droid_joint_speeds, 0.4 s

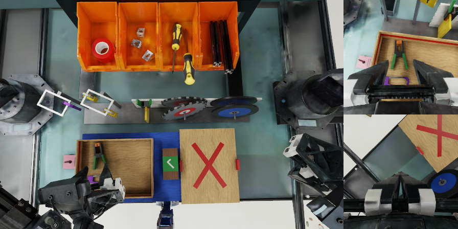R joints 49 -25 27 -1 72 0, -209 -280 241, -20 18 -96, 66 75 0, 0. L joints -48 25 -4 24 107 -150, -201 183 146, 69 11 -72, 16 -99 1, 47. Camera -147 -6 682, 16 -2 -99, -2 -100 2

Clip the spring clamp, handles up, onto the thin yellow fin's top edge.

[-0.02, -0.01, 0.00, 0.00, -0.01, -0.01, 1.00, 0.00, 0.00, 0.00, 0.00, 0.00, 0.00, 0.20]
